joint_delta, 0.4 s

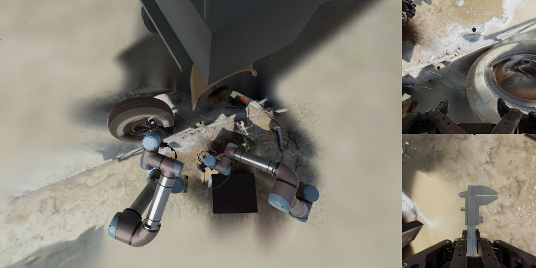R joints 156 -47 76 -120 -90 121, 177 245 16, 0 0 -100, 81 59 0, 16. L joints 73 -127 113 -103 -81 -16, 370 545 416, 49 1 -87, -3 100 -1, 88. Camera 90 299 1480, 22 1 -97, 5 -100 0

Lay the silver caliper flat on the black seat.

R499444436621494572484
